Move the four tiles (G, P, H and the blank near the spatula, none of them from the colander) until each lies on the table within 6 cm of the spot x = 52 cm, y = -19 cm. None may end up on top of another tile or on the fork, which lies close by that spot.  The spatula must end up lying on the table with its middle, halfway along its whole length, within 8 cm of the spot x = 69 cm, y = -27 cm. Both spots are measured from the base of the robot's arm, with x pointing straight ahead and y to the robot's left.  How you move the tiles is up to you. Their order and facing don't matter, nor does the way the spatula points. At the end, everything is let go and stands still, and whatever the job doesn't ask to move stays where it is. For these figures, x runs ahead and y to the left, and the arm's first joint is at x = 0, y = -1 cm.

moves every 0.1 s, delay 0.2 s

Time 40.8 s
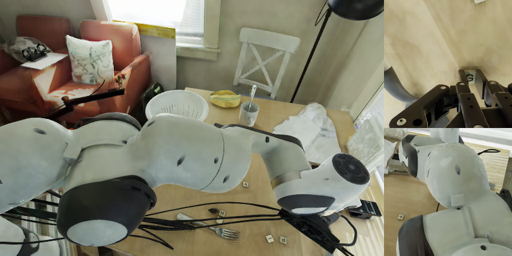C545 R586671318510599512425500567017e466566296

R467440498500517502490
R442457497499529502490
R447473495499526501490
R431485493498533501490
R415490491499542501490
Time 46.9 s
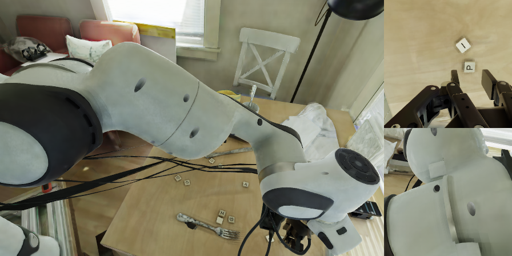C545 R566658299499600501539500592036e457543301

R508503503
R505502501
R503501500
hold
hold
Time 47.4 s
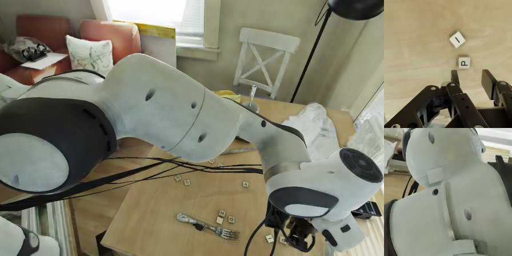C545 R569659300499600500539500592036e459547301

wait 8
R497505501
R497512503
R499521503
R502527501
R505526499
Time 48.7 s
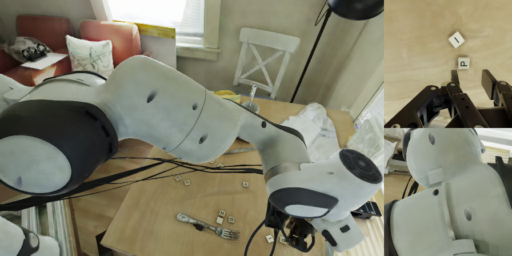C545 R568661301498600501539500592035e459548301

R508525498
R510521498499501497500
R511517498499501496500
R511513499499501496500
R511510499499500496500
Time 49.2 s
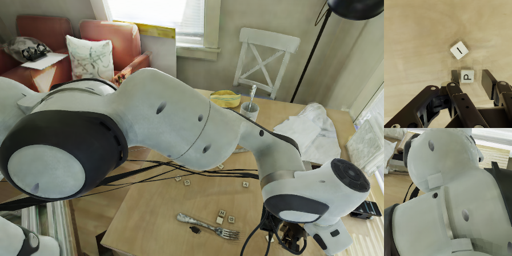C545 R567668301496600501539501592035e460551302

R511510499500500497500
R511511499500500497500
R508511498500500497500
R505510498499500497500
R503509498499500497500
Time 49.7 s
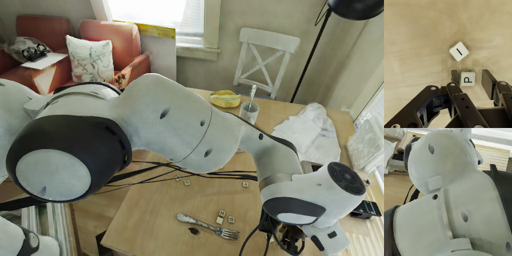C545 R567671301496600501540500592035e461552302

R503507498499500497500
R504506498499500497500
R504505498499500497500
R504505498499500497500
R504505498499500497500
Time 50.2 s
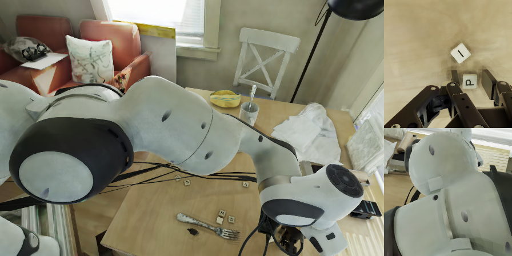C545 R566672301496600501540501592035e461553302

R504505498499500497500
R503504499
R501503499
hold
hold
R499502500
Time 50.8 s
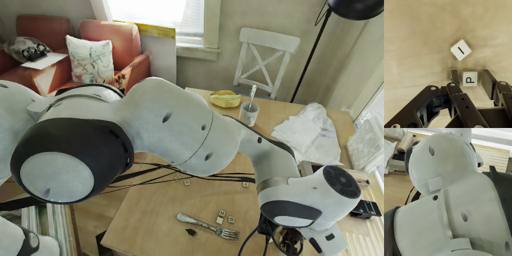C545 R568673300499600500540500592035e461553302

R499502500
R498502500
R498502500
R498502500
R498502500
R498502500
R498502500
R498502500500499500465
R498502500500499500465
R498503500500499500468
R497500500500499500479
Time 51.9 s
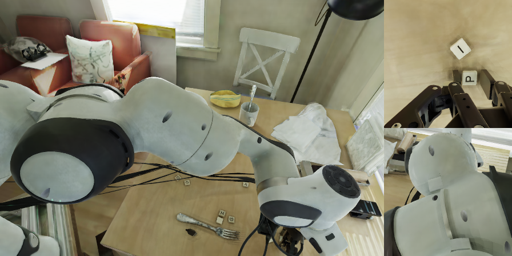C545 R568672300500600500540500592022e461553302

R496491500500499500483
R497483500500499500483
R495462501500499501483
R494441501
R481435504
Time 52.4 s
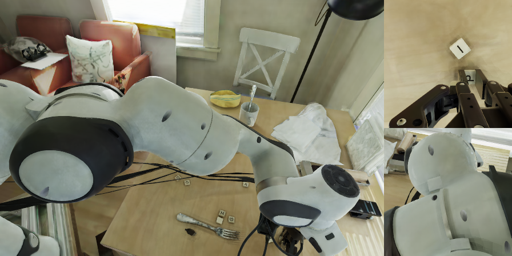C545 R568671301500600500540499592017e460550302

R464437507
R438454515499500503490
R418471522499500504490
R403482527498500503490
R395487529
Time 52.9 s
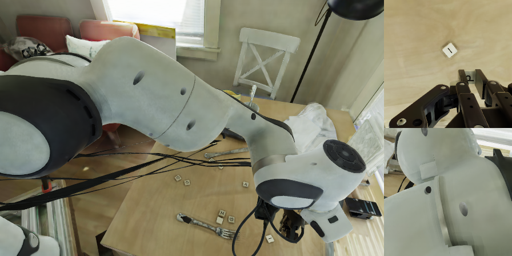C545 R560656306501600502539498592017e451537304

R395487528
R398486526
R415493519
R431501512
R455515502
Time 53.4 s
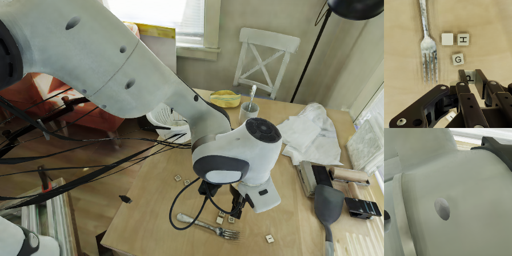C545 R526657320499600500539501592017e436521307

R472526496
R487528496
R497528498
R504520500
R507513500
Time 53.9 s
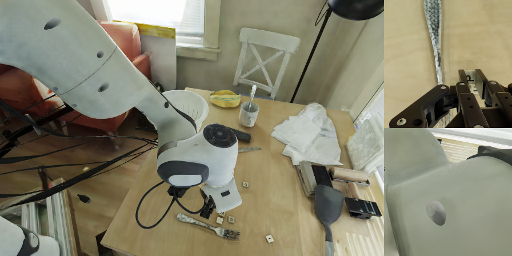C545 R512666320499600499540501592017e431517308

R511507501
R514503503
R514501504
R514500504
R512499503
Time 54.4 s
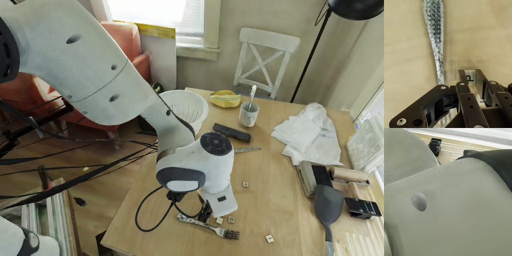C545 R512670319499600498541502591017e434520309

R511499503
R510499502
R510499502
R509499502
R506500501
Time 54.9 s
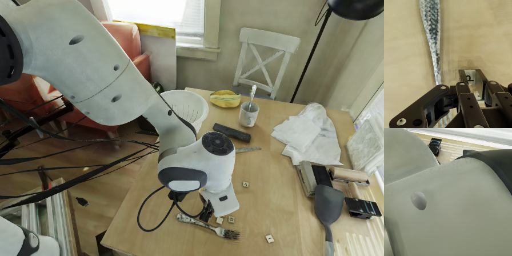C545 R513670320500600499540501592017e434520309

R502500501
hold
R497500501
R497499501
R498499500
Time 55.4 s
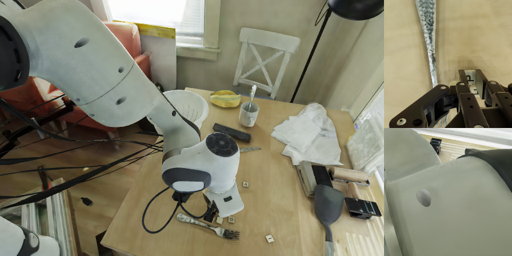C545 R516670320500600500539500592017e435521309

R498498500
R499498500
hold
hold
hold
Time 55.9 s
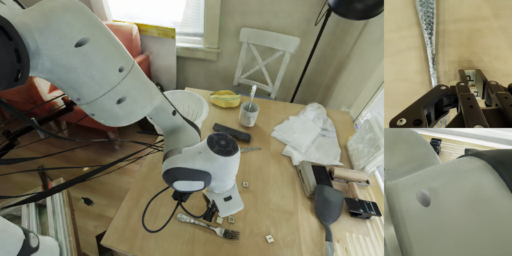C545 R515670320499600500539500592017e436521309

R500502499
R501506499
R501507499500500500514
R501507499500500500511
R502506500500500500511
R502505500
R502497500
R502490500
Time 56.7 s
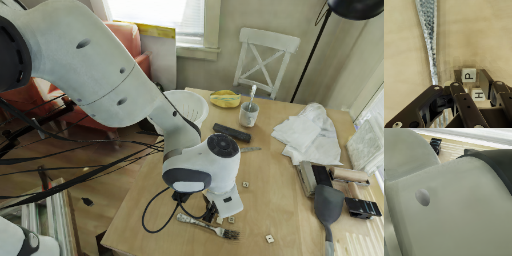C545 R515671320499600500540501592028e436521309

R502472500
R501454499
R509447494499494499518
R516447490498489498518
R532463484496479496515
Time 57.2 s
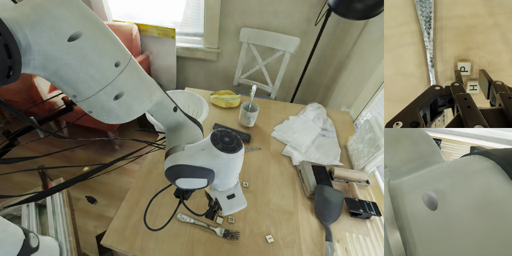C545 R517663321499600501538500593031e434520307

R546480477495470495505
R563493470493461494500
R576502465491456494500
R585507465491452494500
R590510467490450494500
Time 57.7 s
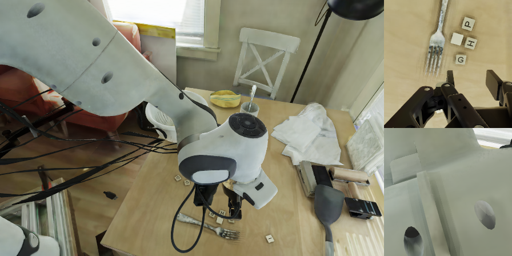C545 R534651313507600499501501600046e435519302

R592510469491450493500
R594509470491449493500
R594508471491449493500
R595507471491450493500
R587508475492455493500
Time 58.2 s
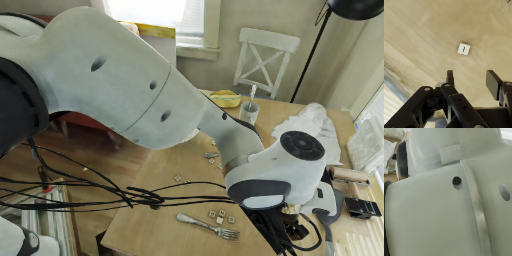C545 R566652301518598498442513580046e450532296

R579509479493460493500
R562512486494470494500
R548513492496478496500
R531510499497487497500
R521506503497492498500
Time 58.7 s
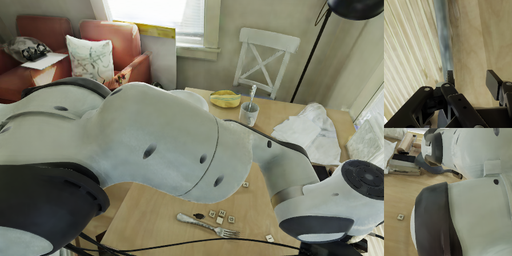C545 R589655291525597502413522544046e462548287

R513503505497496498500
R509500505498497499500
R507500504498498499500
R505500503498498499500
R504501502
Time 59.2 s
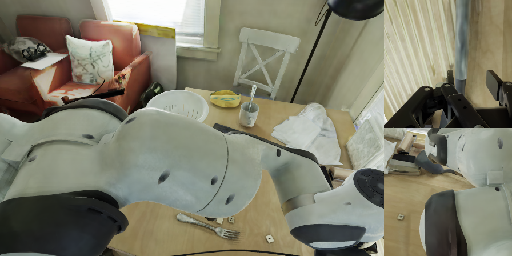C545 R594656292526597503411523539046e464555286

R502502501
R501501500
R501500500
hold
hold
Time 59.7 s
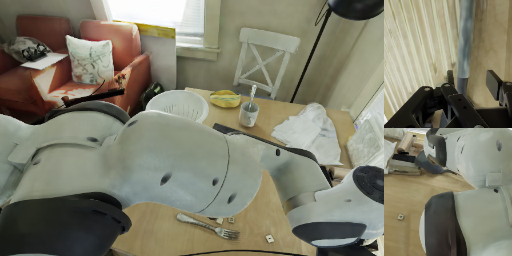C545 R595656292527596502410524537046e465556286

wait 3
R501507500
R503513500500499500500
R507523500
R511530500
R512531500
R512529500
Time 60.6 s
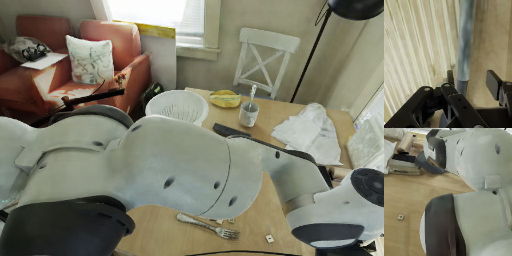C545 R595661293526597502410524537046e466560286

R511520500
R509511500
R507504500
R505499500
R503498499
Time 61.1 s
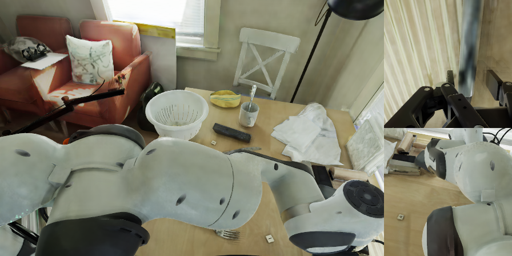C545 R597669293527596501410524537046e468568286

R502499499
hold
hold
hold
hold
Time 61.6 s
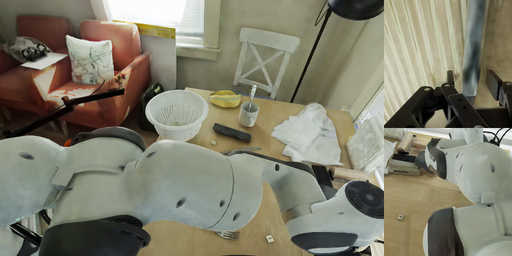C545 R598668292527596502410524537046e468569286

hold
R500499501499499500460
R500499501499499500460
R500499501499499500460
R499500501500499500468
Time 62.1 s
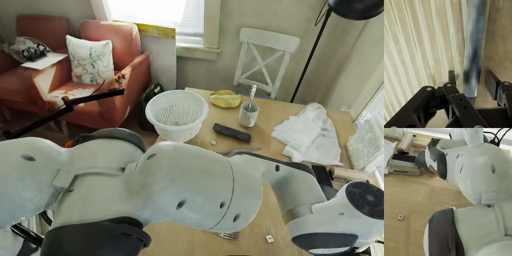C545 R599669292527596502410524537032e468570286

R499500501500499500478
R499500501500500500479
R499500501500500500479
R499500501500500500479
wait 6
R499493500
R499486500
R498468500
R497452500
R485450504
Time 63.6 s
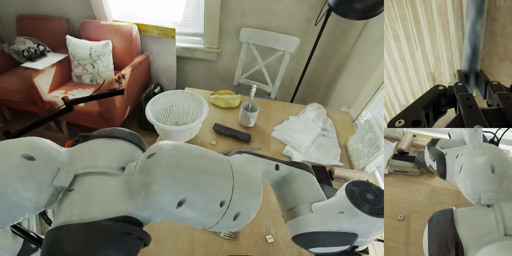C545 R599667293527596502410525536021e467567286

R471456508
R451471515500499502490
R437483520
R429491523500499501490
R423493524
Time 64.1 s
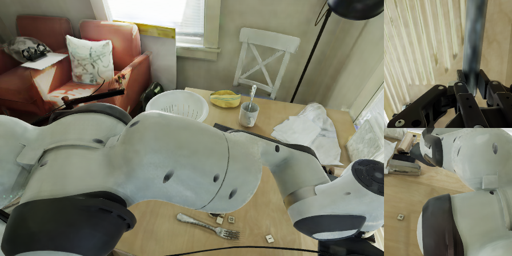C545 R593655298527596502409525534021e463554288

R430495519
R439497514499501499490
R457506505
R473514498499502498490
R486518494500503498490
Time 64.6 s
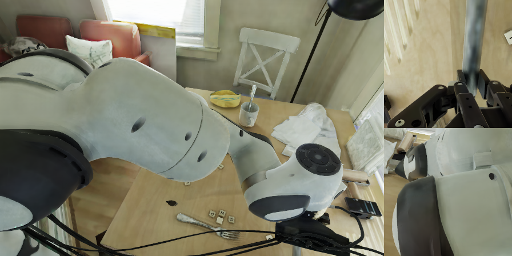C545 R572657307525597503407523530021e456538291

R495519493500503498490
R501513494500503497490
R505509494500503497490
R506506494500503497490
R507505494500503497490
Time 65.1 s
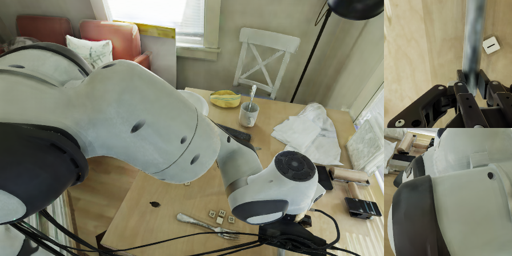C545 R567665307524597503407522530021e455537292

R507504494500503496490
R508504494500503496490
R507503494500503497490
R507503494500503497490
R507501494500503497490
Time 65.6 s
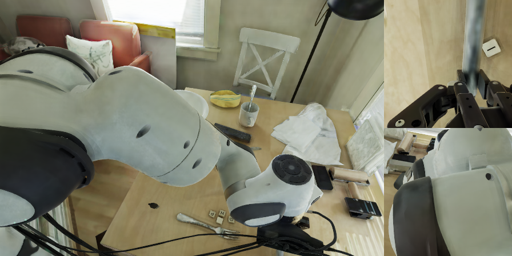C545 R567667307524597503407522530021e456539292

R508499494500503497490
R508499494500503497490
R508498494500503497490
R508498494500503497490
R507499495500503497490
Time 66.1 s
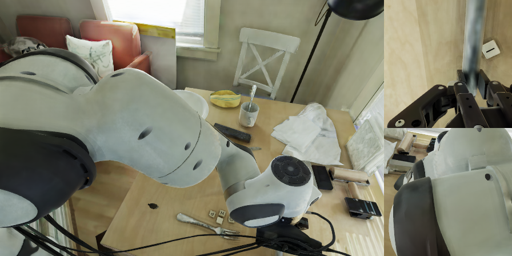C545 R567667307524597503407522530021e456539292

R505500496
R503500498
hold
hold
hold
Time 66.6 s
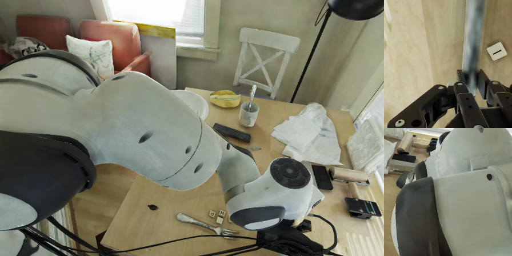C545 R568667306527596503409525533021e457539291

hold
R501501500500500500519
R501503501500500500519
R501503501500500500519
R501503500500500500511
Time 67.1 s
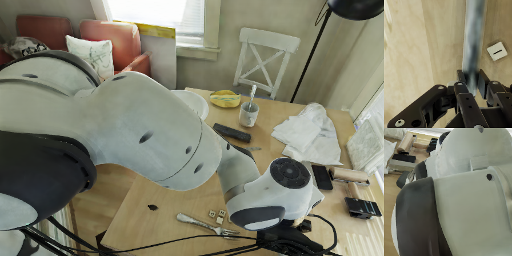C545 R569667306527596503409525533030e457539291

R499498500
R497493500
R491473500
R484453499
R475434498
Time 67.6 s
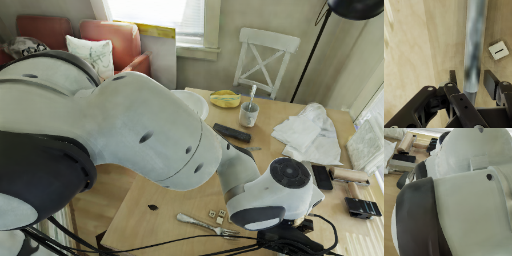C545 R569666306528596503409526533040e455537291

R464424497499500503500
R461436497499500505500
R461452497499500505500
R467475498499500505500
R472492499499500505500
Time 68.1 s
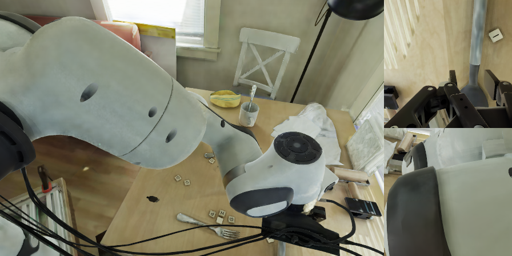C545 R567643305531595503410529533040e448527290

R477501500499500505500
R481503500499499505500
R484502500500499504500
R485500500500499504500
R487499500500499503500
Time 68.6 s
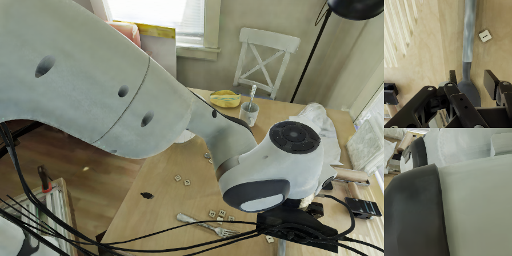C545 R564641305530595502410527533040e443522289

R490497501
R494497501
R497498501
hold
hold
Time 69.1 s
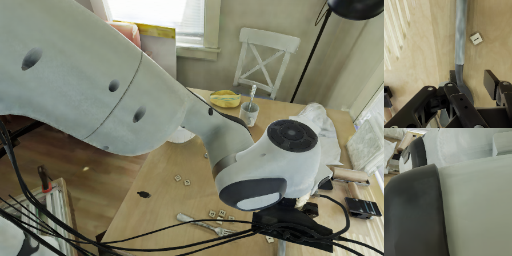C545 R560640305527596502409525533040e442521289

R502502500
R502501500
R502501500
R502501500
R502501500
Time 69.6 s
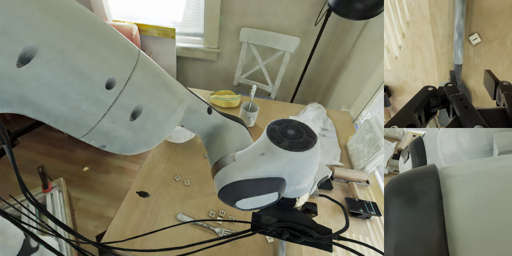C545 R560640305527596503409525532040e442521289

R502501500
R502501500
R502501500
R502501500
R502501500
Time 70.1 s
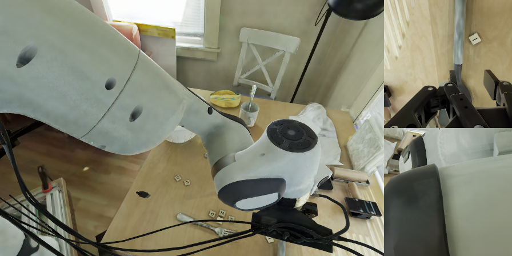C545 R560640305527596503409525532040e442521289

R502501500
R502501500
R502501501
R502501501
R502501501
